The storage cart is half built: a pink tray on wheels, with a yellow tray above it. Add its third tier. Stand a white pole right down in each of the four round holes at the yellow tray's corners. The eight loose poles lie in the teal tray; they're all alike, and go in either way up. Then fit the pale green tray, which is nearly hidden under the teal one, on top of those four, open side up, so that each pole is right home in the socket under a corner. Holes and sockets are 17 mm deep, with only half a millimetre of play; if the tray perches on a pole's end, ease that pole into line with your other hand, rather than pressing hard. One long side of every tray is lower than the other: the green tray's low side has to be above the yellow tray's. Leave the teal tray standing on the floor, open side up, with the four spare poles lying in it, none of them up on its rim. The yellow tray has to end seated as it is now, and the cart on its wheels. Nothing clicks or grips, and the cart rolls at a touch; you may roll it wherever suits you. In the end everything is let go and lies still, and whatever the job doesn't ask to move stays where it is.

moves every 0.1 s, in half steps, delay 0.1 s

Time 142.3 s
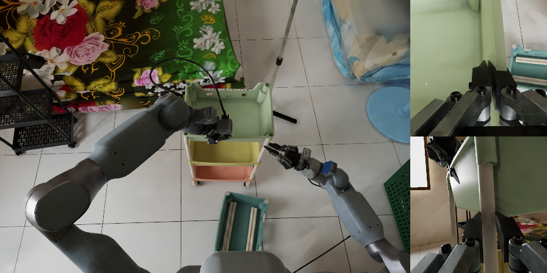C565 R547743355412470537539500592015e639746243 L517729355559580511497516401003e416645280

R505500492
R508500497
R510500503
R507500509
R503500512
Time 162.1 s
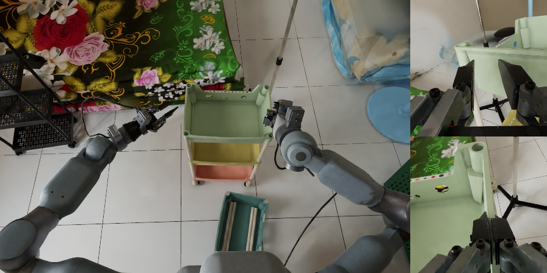C565 R551730383491563577599516498003e633707283 L468722386579499561560515422025e377691262

L513552519503492484500
L509552517501492486500e510548529
L506538526505488480500e512562533
L513554521503490482500
L509530511503496490500
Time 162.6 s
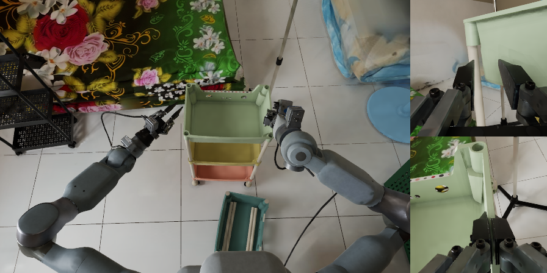C565 R551730383491563577599516498003e633707283 L470734393571482568570507429025e381701272

L507524511501496492500e505546508
L503520514503494490500e502566498
L503526510503494490500
L501522510503496492500
L505516508501498492500
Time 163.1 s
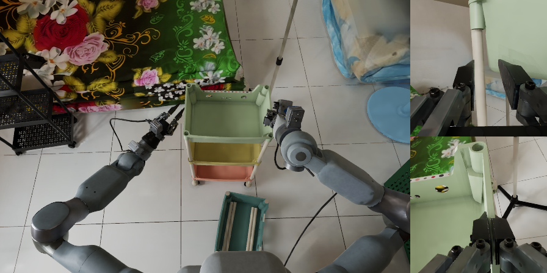C565 R551730383491563577599516498003e633707283 L471739396566474571574503432025e383713275

L503514508501496492500
L504514506502496494500e506548494
L504514506502496494500
L499512508
L502506502
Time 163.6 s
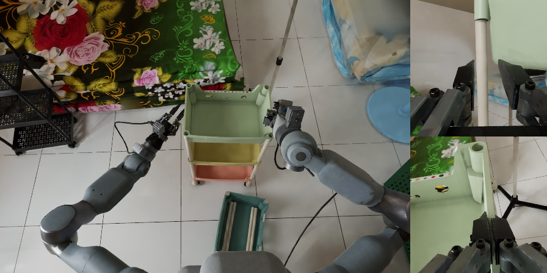C565 R551730383491563577599516498003e633707283 L472742398562470572576500435025e385723275

Le500516494
Le500516494
hold
hold
L502504498
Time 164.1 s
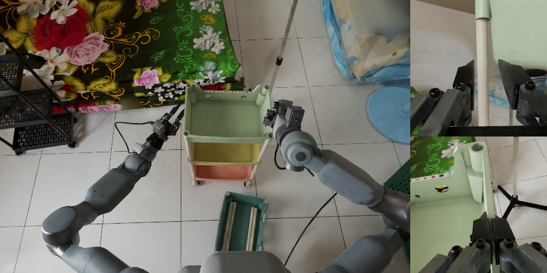C565 R551730383491563577599516498003e633707283 L472742398562469572576500435025e385725274

L502504498
hold
hold
L507502515
R500500500498502500498 L514502529
L511498521e514530505
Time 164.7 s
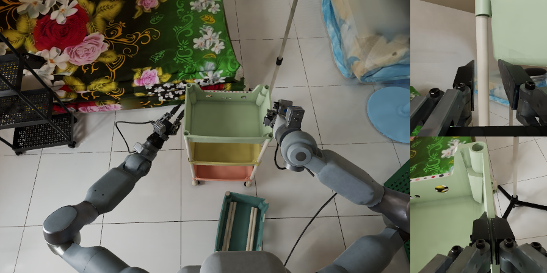C565 R551730383492564577599516498003e633707283 L473743399562470572576500435025e386726275

Re502474498 L507494519e510536499
R496502498498500502498e504468496 L504498522
L511500521
L505500512
R498500500496500502498 L505498510e508530495
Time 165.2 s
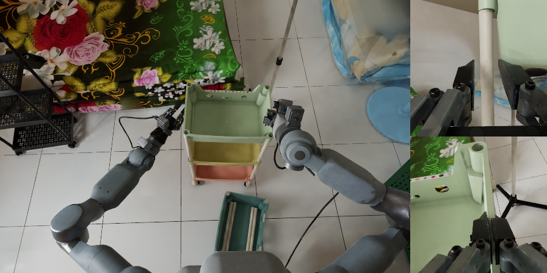C565 R551730383492564576599516497003e633703283 L476743404562469572576500435025e389732277

Re500478498 L507496513e512536495
Re500476498 L507498513
L507500513
L509500513
L505498508e510524497
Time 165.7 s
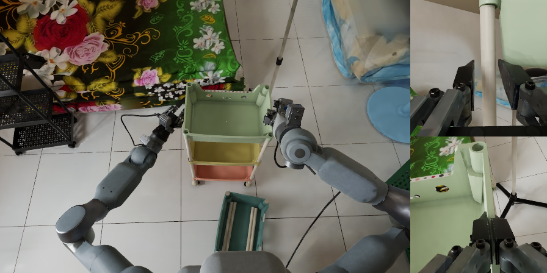C565 R551730383492565575599516497003e634700282 L478743407562469572576500435025e391736277

Re500486500 L504496504e506522494
Re500486500
hold
hold
hold
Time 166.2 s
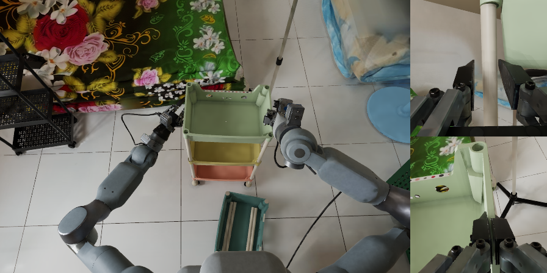C565 R551730383492565575599516497003e634698282 L478743407562469572576500435025e392739277

L502500498500500498474
R500502500 L504500496500500498474
L502500494500500500485
L503500492500500500486
Re498482500 L503500492500500500486e503522486
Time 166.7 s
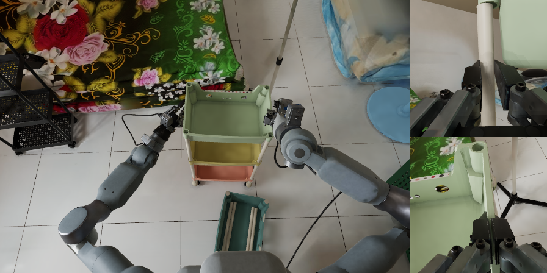C565 R551730383492565575599517497003e634698282 L479743407562469572576500435014e392740276

Re498480500 L505500492500502500486e503528484
R502498500498500498498 L502498498
L504500502
L504500504
L500500504
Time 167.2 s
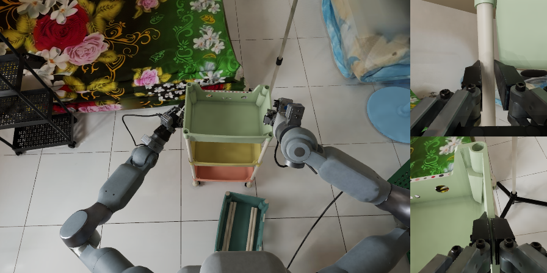C565 R551730383492566575599516497003e634696281 L479743406562469572576499434014e393743275

R498502500 L498500502e505518490
L496500502e505522488
Re500484498 L494498500
Re500482496 L496500498
L498500498
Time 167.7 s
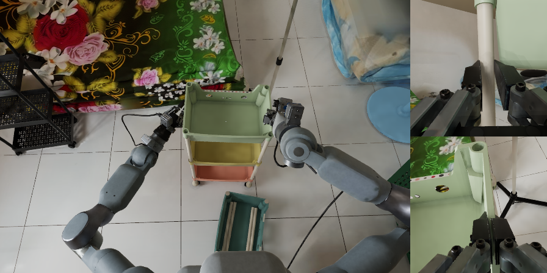C565 R551730384492566575599516497003e634694281 L479743407562469572575500434014e394746273

L500500498
R502504498 Le505516490
R502504498 L502500498e507518490
L500498500
hold
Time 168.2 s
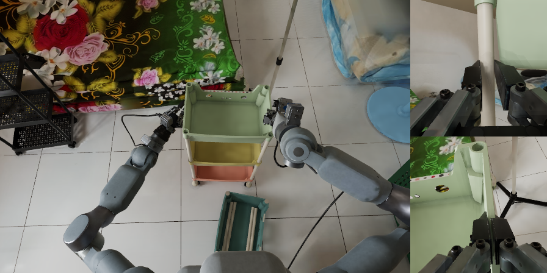C565 R551730383492566575599516497003e634693281 L479743406562469572576500435014e395748272

hold
Re498490500
Re498490500
hold
hold
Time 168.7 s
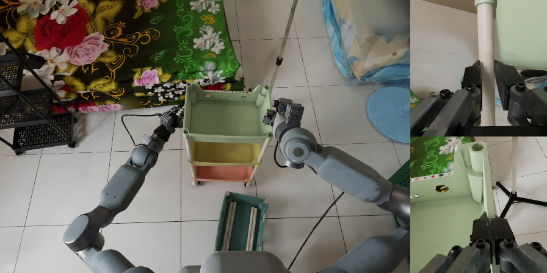C565 R551730383492566575599516497003e634692281 L479743406562469572575500434014e395748272

hold
L502500502
hold
L504500502
L504500502
L502500502
L498500502e506514494
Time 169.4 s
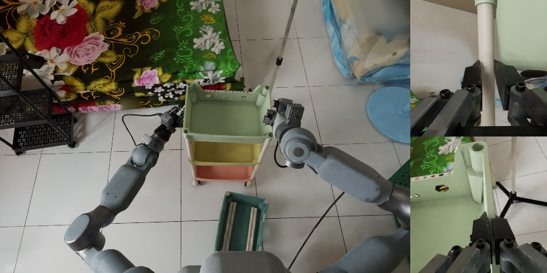C565 R551731383492566575599516496003e634692281 L479743407562469572575499434014e395748273

Le507516492
R496496502 L494500500
R496496502 L496500498
R498496502e498488500
R498496502e498486500 L500502498
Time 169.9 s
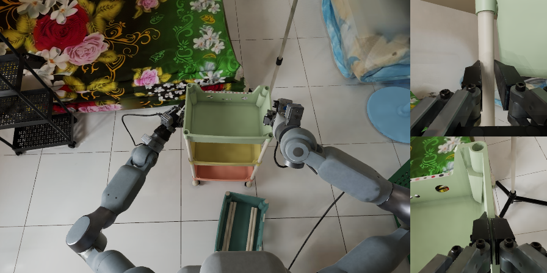C565 R551731383492566574599516496003e634692281 L479743407562469572575499434014e396750272

R500496502
R500496502 L502502500e506512494
R498496502 L502502502e508514495
R498496502
R498496502 L498502500
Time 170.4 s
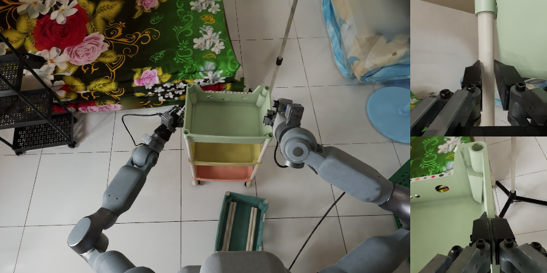C565 R551731383492567574599516496003e634691280 L480742407562469572575499434014e397752271

R498496500
R498496500
R498496502
R498496502
R498496500
R498496500
R498496502
R498496502
R498496500
R498496500
R498496502
R498496502
R498496500
R498496500
R498496502
R498496502
R498496500
R498496500
R498496502
R498496502
R498496500
R498496500
R498496502
R498496502
R498496500
L500500500500500500514
R498496502 L500500500500500500510
L500500500500500500508
hold
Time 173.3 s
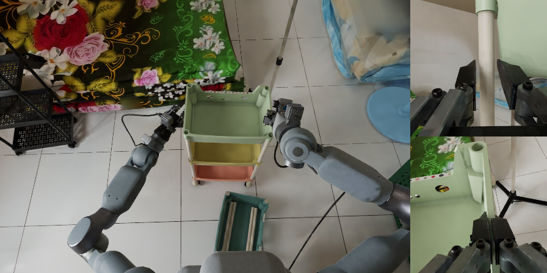C565 R551731383492566574599516496003e634691280 L479743407562469572575500434023e396752270

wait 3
L482504477
L465510453
L456512443
L477506460
L485498455500508500500e485502463
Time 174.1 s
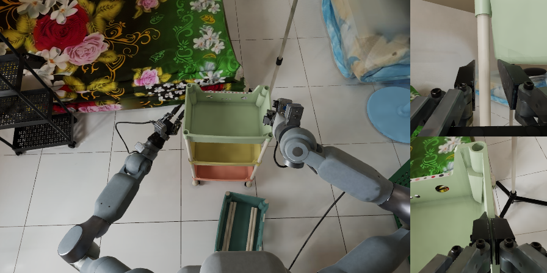C565 R551731383492566574599516496003e634691281 L473745399562470572576500435024e391750263

L484492439500512498500e479500452
L470494436500510498500
L485496457502506500500
L487496455502506500500
L486494437500512498500
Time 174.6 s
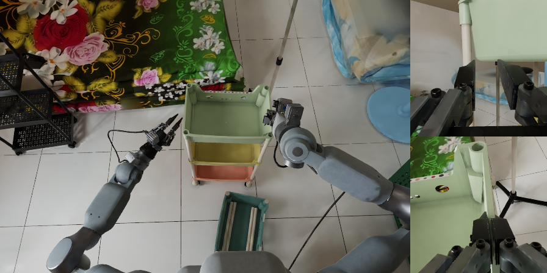C565 R551731383492566574599516497003e634691281 L469744385568469567570500429024e385747254

L481496430500514500500e477484450
L489496455500508500500e491500463
L493496455500506498500
L500496436500512500500
L501498432500514500500
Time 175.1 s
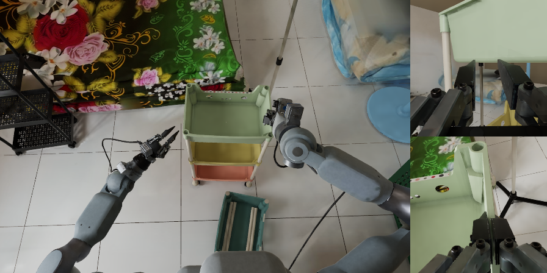C565 R551731383492566574599516497003e634691281 L466744371574469560563499422024e381743245

L499496454500508500500e494494472
L505498462500506500500e498504474
L509494463500508498500
L508496467500508500500
L506496474
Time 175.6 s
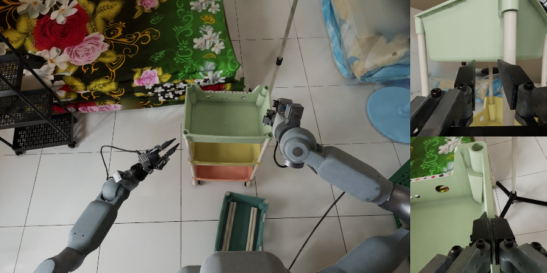C565 R551731383492566574599516497003e634691281 L467744359579470553556499417024e378740238

L506496478502504500500e503508482
L505498482e505516482
L501496486500502498500
L503496484
L503496486500502500500
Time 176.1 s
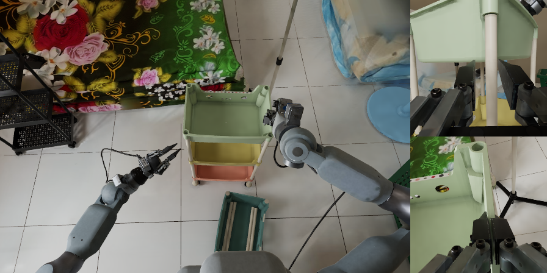C565 R551731383492566575599516497003e634691281 L469743354581469551553500415024e378740235

L503496486500504500500e505514486
L501496492e509520487
L498498498
hold
hold
